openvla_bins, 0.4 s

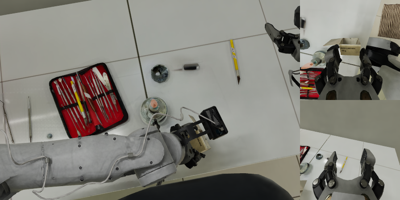R 309 -189 797, -43 -75 51, 89 -44 10, 75. L 113 112 878, 47 1 88, 42 88 -23, 59. Camera 967, 0 -27 -96

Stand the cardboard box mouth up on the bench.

128 128 128 128 128 128 156 88 147 126 151 176 113 120
